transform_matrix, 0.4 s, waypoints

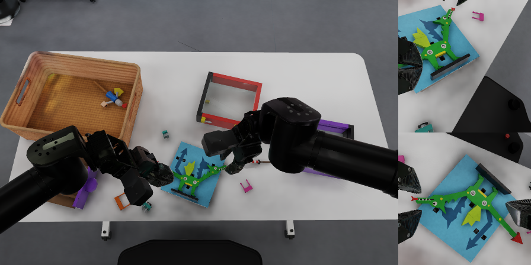R 391 -94 59, -9 24 -97, 94 35 0, 27. L 341 68 50, -4 -52 -85, -59 70 -40, 0. Camera 146 -6 872, 39 -1 -92, 2 -100 2
right matrix: -0.333 0.938 -0.092 0.391 0.907 0.346 0.242 -0.094 0.259 -0.003 -0.966 0.059; gripper: 0.027
left matrix: -0.807 -0.589 -0.041 0.341 -0.486 0.703 -0.520 0.068 0.335 -0.400 -0.853 0.050; gripper: 0.000

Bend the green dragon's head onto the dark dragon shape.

right matrix: -0.318 0.944 -0.089 0.385 0.912 0.330 0.243 -0.088 0.259 -0.004 -0.966 0.035; gripper: 0.026
left matrix: -0.807 -0.589 -0.042 0.340 -0.486 0.703 -0.520 0.067 0.335 -0.399 -0.853 0.039
